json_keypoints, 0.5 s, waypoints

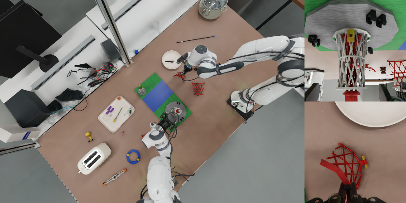R 512 -268 117, -2 12 -99, -5 -99 -12, 8. L 310 62 132, -2 -87 -49, 100 -3 0, 84. Camera 409 205 1181, 10 -9 -99, -68 -74 0
{"right": {"points": [514.5, -282.6, 236.0, 512.5, -253.9, 118.6, 511.0, -282.0, 115.2]}, "left": {"points": [312.8, 166.5, 191.5, 361.9, 60.8, 132.3, 258.0, 63.7, 132.1]}}

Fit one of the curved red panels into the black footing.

{"right": {"points": [503.2, -275.2, 279.4, 497.5, -243.8, 163.2, 496.9, -263.5, 159.7]}, "left": {"points": [335.4, 222.2, 231.0, 380.5, 116.3, 168.8, 277.7, 130.3, 157.8]}}
